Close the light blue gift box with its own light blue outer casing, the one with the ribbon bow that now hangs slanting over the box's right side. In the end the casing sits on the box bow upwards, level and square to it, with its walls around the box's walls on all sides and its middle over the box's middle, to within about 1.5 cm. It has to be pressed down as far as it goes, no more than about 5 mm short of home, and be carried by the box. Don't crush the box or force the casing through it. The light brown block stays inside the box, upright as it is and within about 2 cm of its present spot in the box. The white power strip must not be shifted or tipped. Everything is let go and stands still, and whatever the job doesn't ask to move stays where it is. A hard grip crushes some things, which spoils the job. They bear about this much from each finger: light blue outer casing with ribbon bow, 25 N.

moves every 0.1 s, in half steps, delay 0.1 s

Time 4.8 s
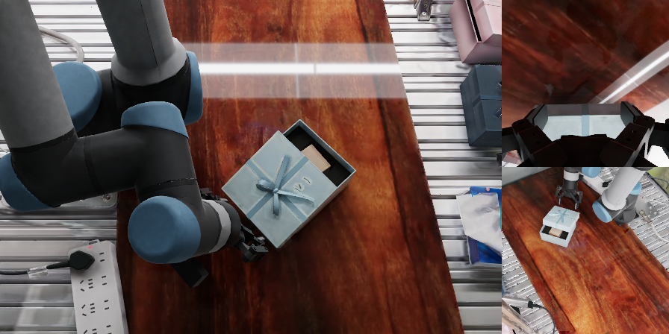C567 R503688300529592527432500573085

R505522504
R507522510497500504500
R515518515
R518506520
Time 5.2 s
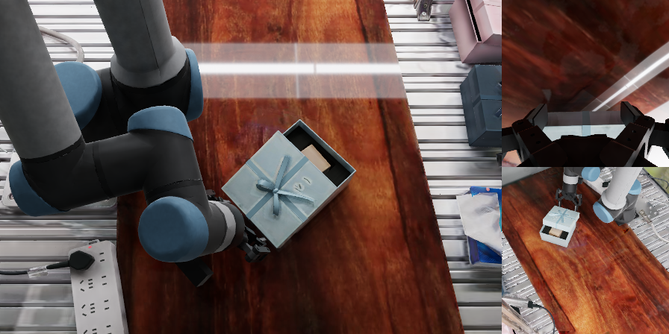C567 R504692301527593526432500573085

R520494521
R523490522
R522488520
R524488519
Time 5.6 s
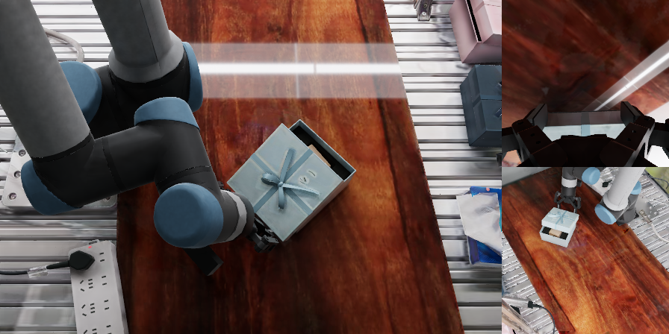C567 R508691305527593526432499573085

R524488519
R524488519
R521488518
R518488513
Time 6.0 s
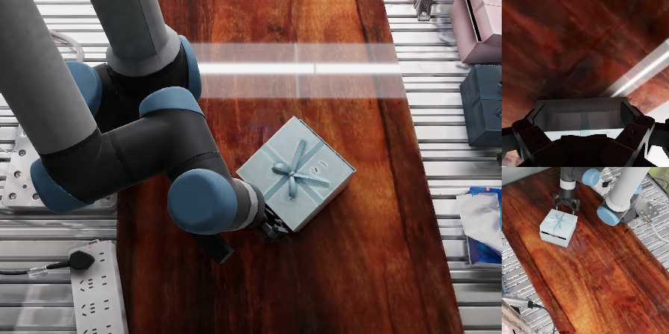C567 R512690309526593526432499573085

R516490509
R515492506
R509494504
R507492501
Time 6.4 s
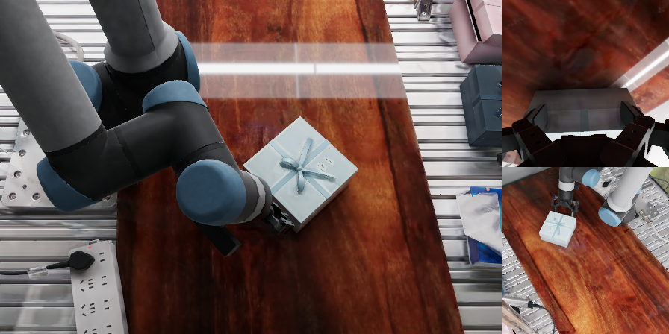C567 R514688311526593526432499573085

R501484497
R497474495
R498462496496500502500
R504456498493500504500
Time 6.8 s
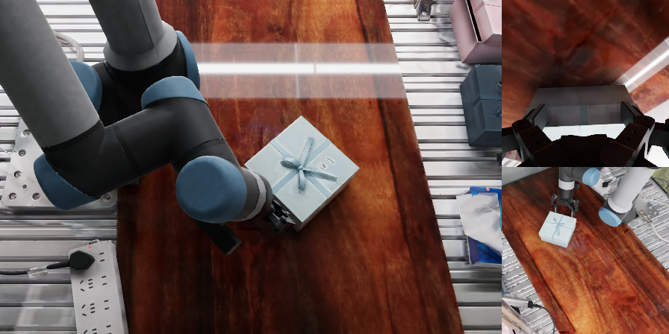C567 R514686311526593526432499573085

R515456508490500510500
R521460514487500514500
R516476512490500510500
R507488505494500506500
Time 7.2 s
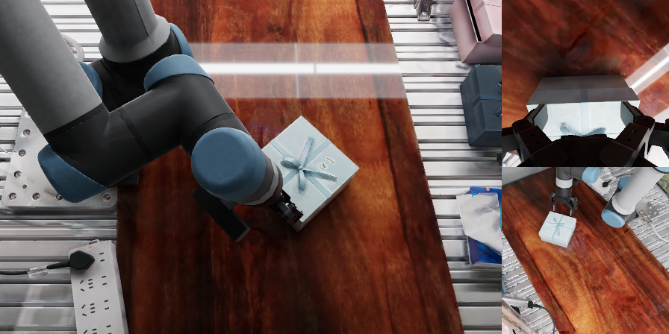C567 R516679313521596521432499573085

hold
hold
hold
hold
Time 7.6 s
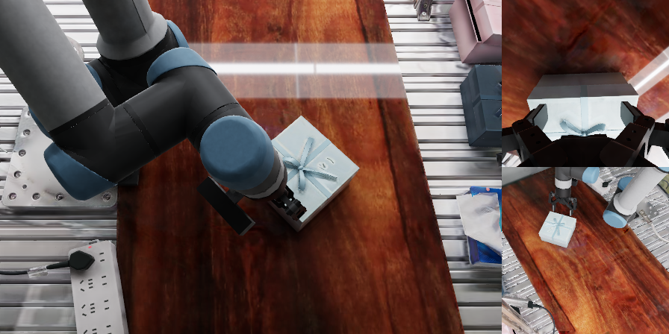C567 R517678313519596519432499573085

R504502503499500503500
R517506514495500512500
R534512529486498521500
R551514543479498528500
R560516552473498526500
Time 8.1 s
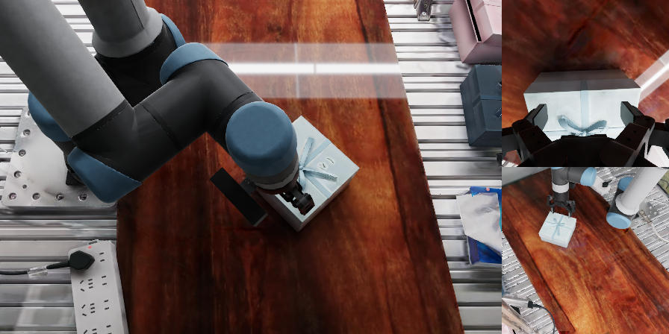C567 R520679316511598514431497573085

R560516552474500519500
R544512540481500510500
R522506520491500505500
R506500506
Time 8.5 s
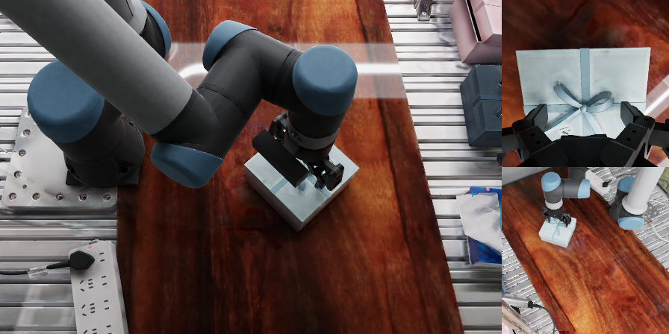C567 R529682324500600501431500573085

hold
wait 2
R500502500
R500504500
R500506500
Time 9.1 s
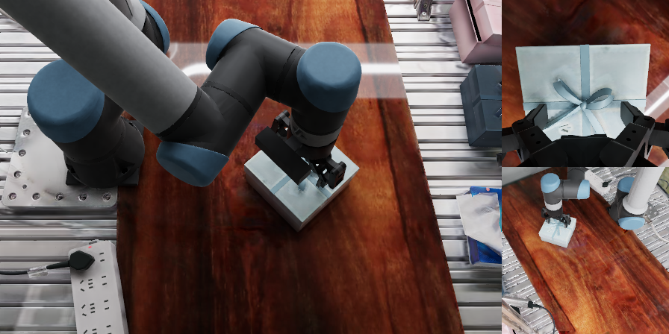C567 R530682324500600500431500573085

R500508500
R500508500
R498508501
R498508501
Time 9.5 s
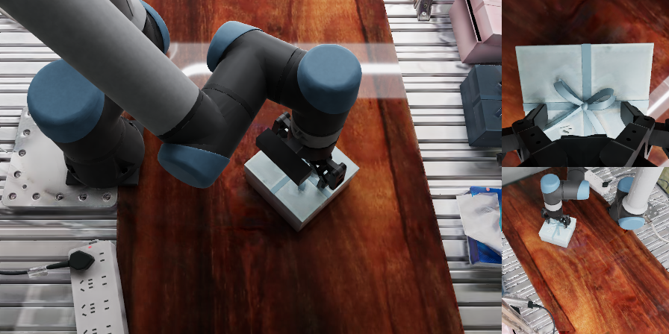C567 R530682324500600500431500573085

R498508501
R498506501
R498506501
R496508502
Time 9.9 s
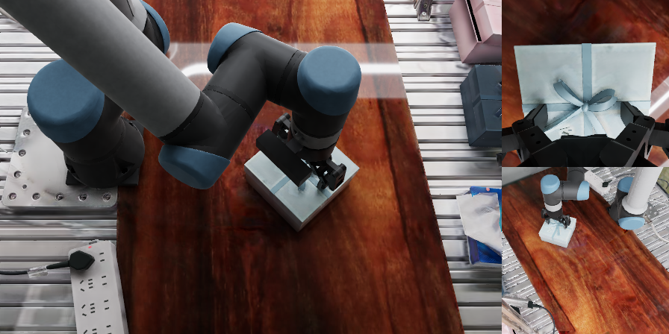C567 R530683324500600500431500573085

R498508501
R500500500
hold
hold
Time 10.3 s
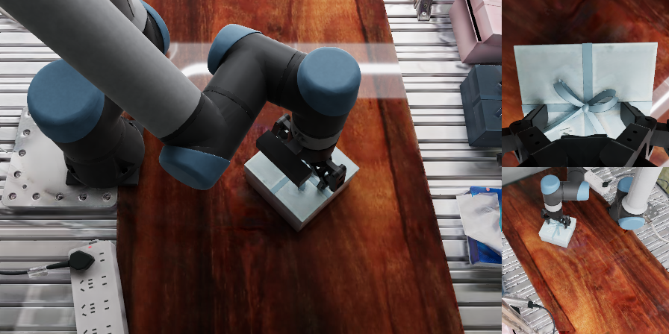C567 R530684324500600500431500573085

hold
hold
R498482501
R497462499
R486430487503500496500
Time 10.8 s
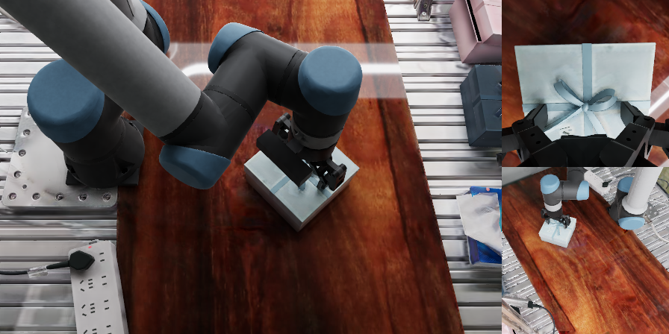C567 R530682324500600500431500573085

R475412475505500493500
R463402461506500490500
R458404457506500490500
R463422461505500493500
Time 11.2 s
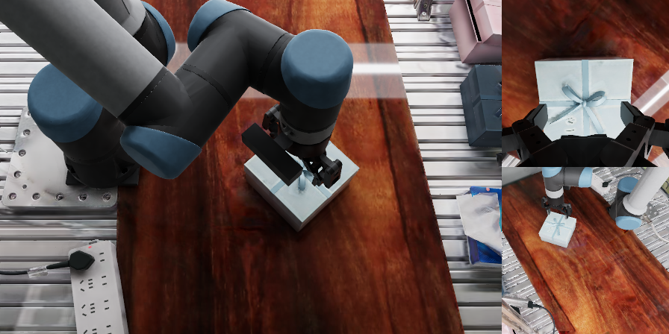C567 R525667320503600503431500573085

R472438470505500493500
R487468484
R495484491
R502496499
